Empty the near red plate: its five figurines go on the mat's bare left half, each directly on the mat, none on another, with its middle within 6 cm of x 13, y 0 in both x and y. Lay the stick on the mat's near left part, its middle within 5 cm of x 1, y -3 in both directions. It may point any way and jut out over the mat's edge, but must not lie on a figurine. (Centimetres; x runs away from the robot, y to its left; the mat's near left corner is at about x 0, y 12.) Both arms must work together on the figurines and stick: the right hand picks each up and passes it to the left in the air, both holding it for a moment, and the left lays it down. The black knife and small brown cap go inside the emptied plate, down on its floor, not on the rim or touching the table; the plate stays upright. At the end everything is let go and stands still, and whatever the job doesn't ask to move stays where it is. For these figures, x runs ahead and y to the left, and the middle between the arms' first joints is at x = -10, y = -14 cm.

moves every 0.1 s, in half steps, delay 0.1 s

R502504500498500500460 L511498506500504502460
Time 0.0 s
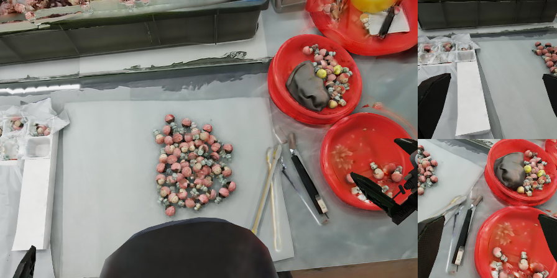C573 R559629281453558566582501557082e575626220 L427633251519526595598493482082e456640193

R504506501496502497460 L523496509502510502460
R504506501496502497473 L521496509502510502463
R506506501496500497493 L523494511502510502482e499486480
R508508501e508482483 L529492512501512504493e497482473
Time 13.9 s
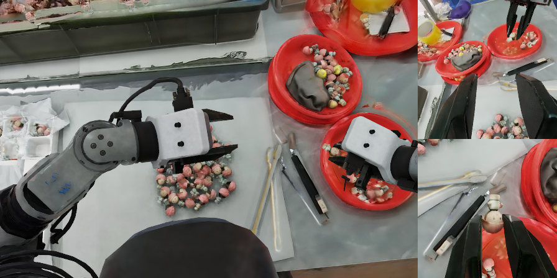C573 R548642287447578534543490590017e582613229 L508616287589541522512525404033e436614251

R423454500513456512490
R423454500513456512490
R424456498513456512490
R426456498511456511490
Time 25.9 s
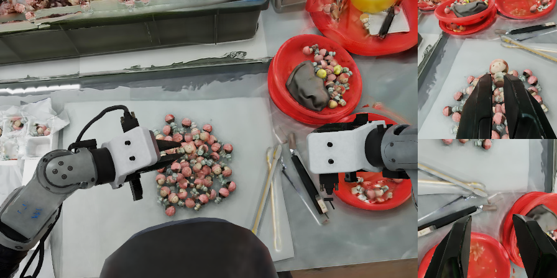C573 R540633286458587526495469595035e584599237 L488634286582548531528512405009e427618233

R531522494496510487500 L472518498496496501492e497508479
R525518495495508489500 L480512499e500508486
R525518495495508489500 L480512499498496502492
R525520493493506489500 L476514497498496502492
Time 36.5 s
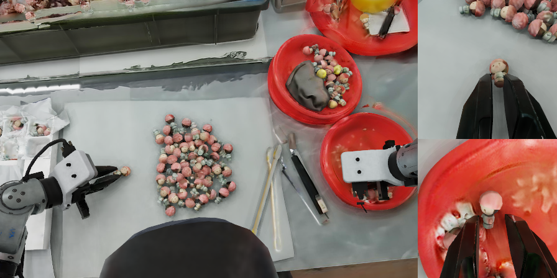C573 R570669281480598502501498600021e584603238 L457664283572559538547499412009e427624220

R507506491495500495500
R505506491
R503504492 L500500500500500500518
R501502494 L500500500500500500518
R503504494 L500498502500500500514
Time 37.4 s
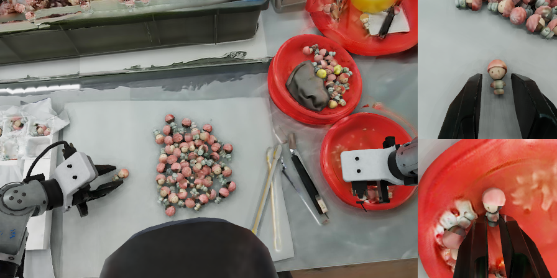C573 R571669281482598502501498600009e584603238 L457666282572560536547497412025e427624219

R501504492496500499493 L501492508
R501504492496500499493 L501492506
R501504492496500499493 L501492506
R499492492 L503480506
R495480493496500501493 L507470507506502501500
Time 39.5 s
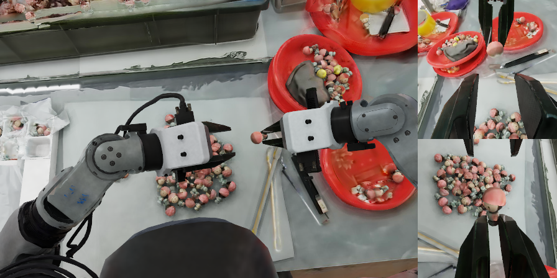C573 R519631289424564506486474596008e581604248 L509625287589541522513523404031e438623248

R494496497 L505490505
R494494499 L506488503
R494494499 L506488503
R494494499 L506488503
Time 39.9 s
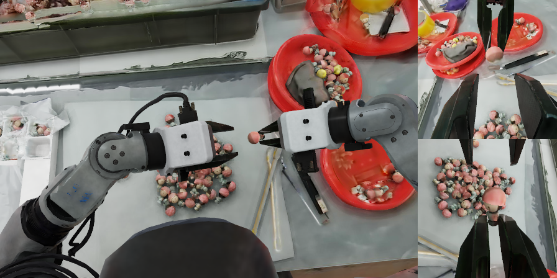C573 R518631289423564506486475596008e580604248 L509626287588541522513523404031e439623248

R496494499 L506488503
R496494499 L506488503
R496492499 L504490503
R496492499 L504490503
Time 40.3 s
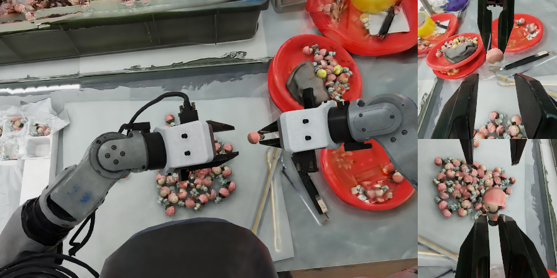C573 R518631289423564506486475596008e580604249 L509625287589541522513523404031e439623248

R496492499 L504490503
R496494499e498508502 L502494502
R496492499e498508502 L502494502
R496494501 L502494500
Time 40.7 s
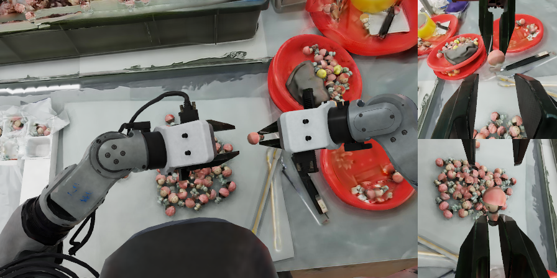C573 R518631289423563505486475596008e580605249 L510625287589541522513524404031e439623249

R498494502 L502494500
R498494502 L502494500
R498494502 L502494502
R498494502 L502496502
R498496502 L502496502
R498496502 L502494500
R496496501 L502494500
R496496501 L502496500
R498496502 L502496500
R498496500 L502494500
R498496500 L502494500
R498496500 L508496501
R498496502 L514498502
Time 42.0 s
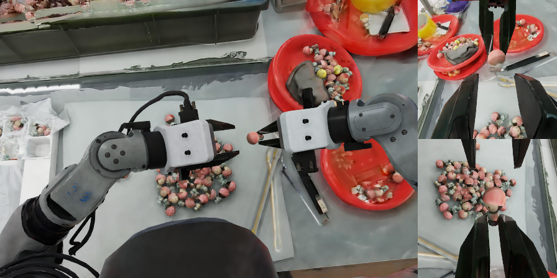C573 R518631289423563505486475596008e580605249 L510625287589540522513524404031e439623249

L516500502
L516502504
L513502506
L513502506
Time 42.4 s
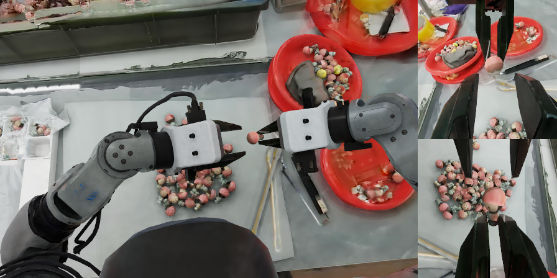C573 R518631289423563505486475596008e580605249 L512625287589540521513524404031e441624250

L511502506
L511500506
L507498505
L507498505
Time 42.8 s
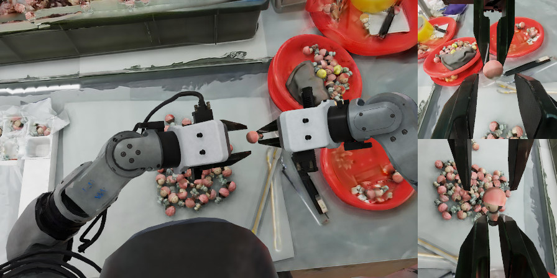C573 R518630289423563505486474596008e580605249 L514626287589540521513524404031e442624251

L507500505
L510500503
L510500503
L512500504
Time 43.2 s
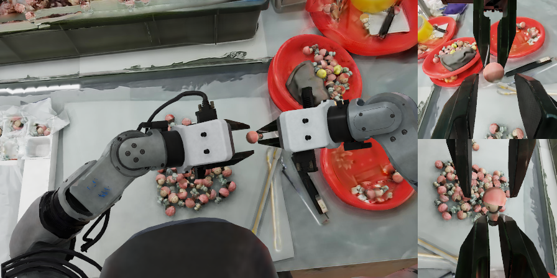C573 R518630289423563505486474595008e580605249 L515626288589540522513524404031e443624251

L511500506
L511500506
L509500505
L507498505
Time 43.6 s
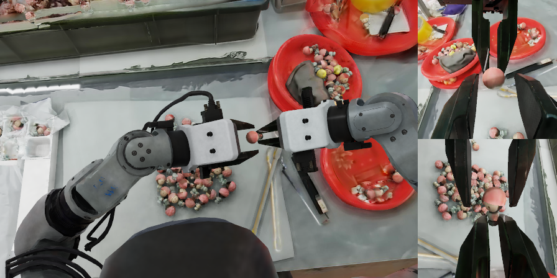C573 R518630289423563505486474595008e580605249 L517627288589540522513523404031e444625252

L504496503
L502496502
L502496502
L502496502502500500469
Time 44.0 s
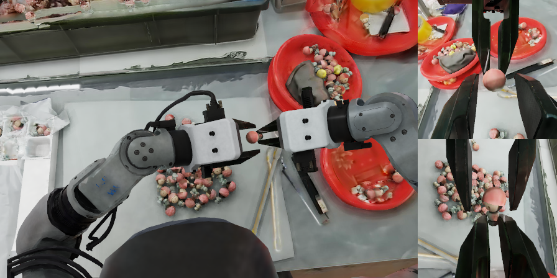C573 R518630289423563505486474595008e580605249 L517627288589540522513523404031e445625252

L502496502502500500469
L502496498502500500481
L502496498500500500484
L502496498500502500484
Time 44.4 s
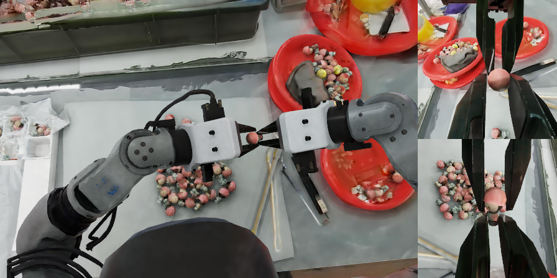C573 R518630288423563505485475596008e580605249 L517627289589540523514524404017e445625252

L502496498500502500484
L502496498
L502496498
L502496498
L502496498
L502496498
L502496498
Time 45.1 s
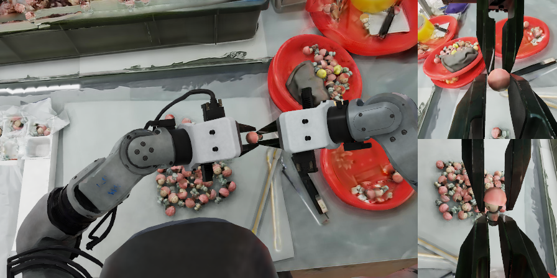C573 R518630289423563505485474595008e580605249 L517627289588541523514524404017e445625253

L502496498
L502496498
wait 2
R500500498500500500515
R500500498500500500515
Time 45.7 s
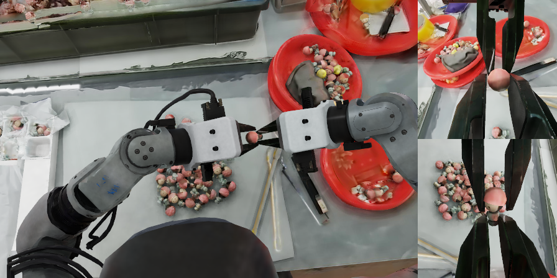C573 R517630289423563505485474595009e580605249 L517627289588541523514524404017e445624253

R500502498500500500511
R501502496
R501502494
R501502494
R513502496 L494500501
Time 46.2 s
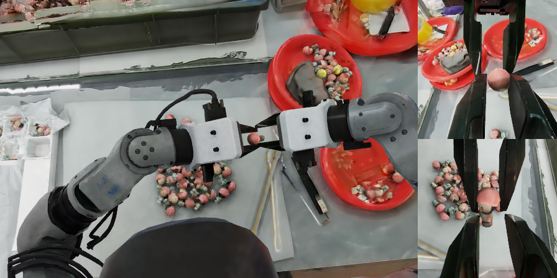C573 R517630289422563507487473595021e580605249 L518627288589540522513524404017e445624253

R525500495500498498500 L490500499
R533502494505496495515 L484500498
R535502495511496493515 L482502496498498500490
R533502494513496492508 L480504495
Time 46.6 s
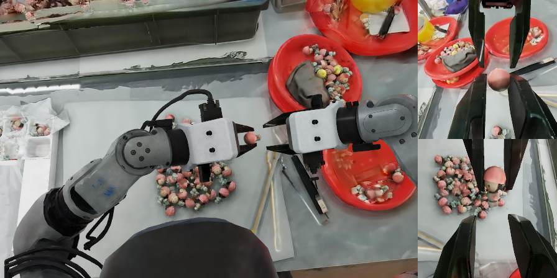C573 R521631289423564508487473595031e581605246 L516626289588541523513525404017e444624252

R531502494513496492500 L483504494498498500490
R531504494513496490500 L477508493496496501490
R531508492513496490500 L475510491496496501490
R532510490514496488500 L469514492494494501490
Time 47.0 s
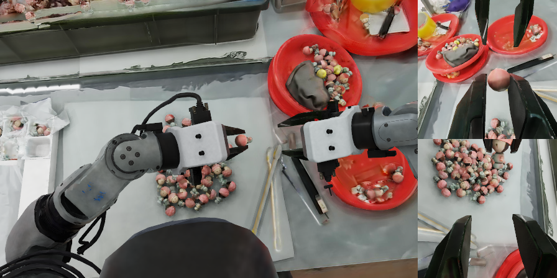C573 R527632289427567513485466593035e583605242 L512627288588541524515524404017e441625250

R528510490513496490500 L471514492494494501490
R526510489513496490500 L471514492494494501490
R526510489513496490500 L473516492494496501490
R526512489512496487500 L471518492494494503490
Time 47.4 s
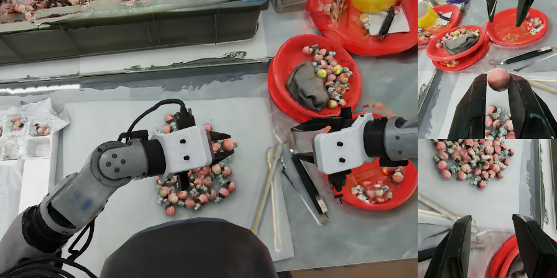C573 R533634288431570518483460590035e584606237 L507629287587542526519521404017e438625246

R526512489510496487500 L471518492494494501490
R519510490508496489500 L477514493494496501490
R522512489507496491500 L477516493494496501490
R524514487506496489500 L477516493496496501490
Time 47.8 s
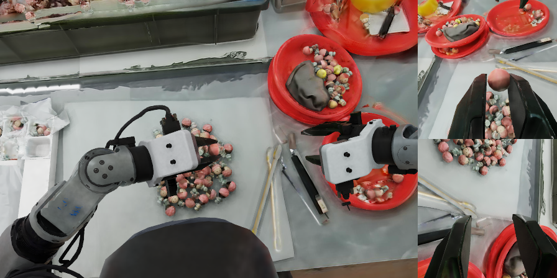C573 R537636288435573523480455587035e584607234 L503632286585544528522518404017e435626241

R526516485506498489500 L471520492494494503490
R528514488506498487500 L471518492494494501490
R522512489506498489500 L476516495496496501490
R522512489504496488500 L477516493496496501490
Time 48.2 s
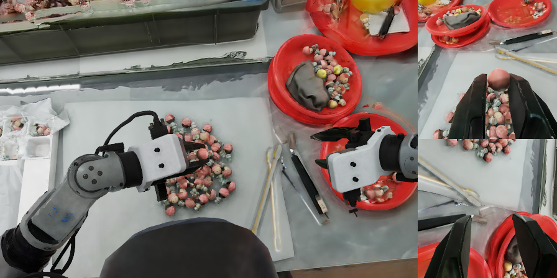C573 R541638287440575527478452585035e584608230 L498635284584546529525516404017e433626237

R524514487502498488500 L475516493496494501490
R528516486502498486500 L469520492494492503490
R530518488502500486500 L471520492494494503490
R524514489502498488500 L476516495496496501490
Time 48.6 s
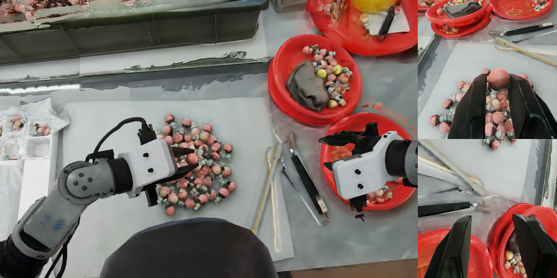C573 R545639286444578529474451583035e584608228 L494638283582548531528514405017e431625233

R524516487500498488500 L474516495494496501490
R526516485500498488500 L470518496494494501490
R530518486498500486500e502486484 L466522496494492503490e495504473
R530518486498498486500e502486486 L469522494494492503490e496506471
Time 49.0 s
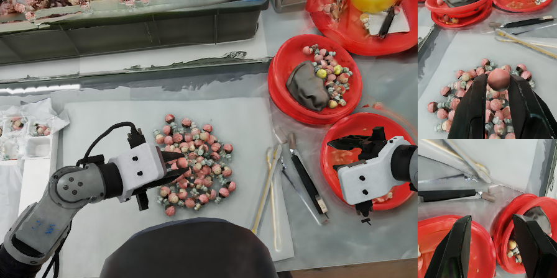C573 R549641285450581531471451582035e584608226 L490640282582549531530511405017e429625229

R524514489498498488500 L472518496496492503490
R522512489499498490500 L472518496496494503490
R526516487496498487500 L471520494496494503490
R530518486496498485500 L467524494494492503490
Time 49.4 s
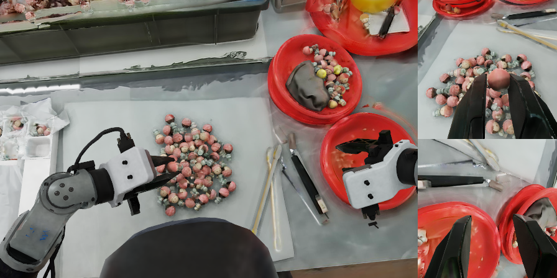C573 R554643284455584532468452581035e584606225 L486643281580550533533508406017e429625225

R532518484494498483500 L467522494494492503490
R526516485496498487500 L472518496494494503490
R524516485494498487500 L470518496493494505490
R526518485492498485500 L469522494493494505490
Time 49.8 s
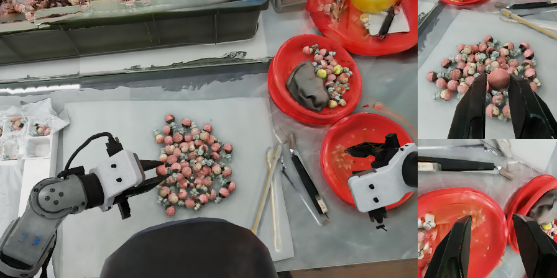C573 R558645283461587531464455581035e584606224 L481645280578552534537506407017e428625222

R530518484490498483500 L465526491493492505490
R532518484490498483500e502480498 L467524492494492503490
R526516483492498487500e503480496 L473518492494494503490
R526516485492498485500 L473518494494494503490
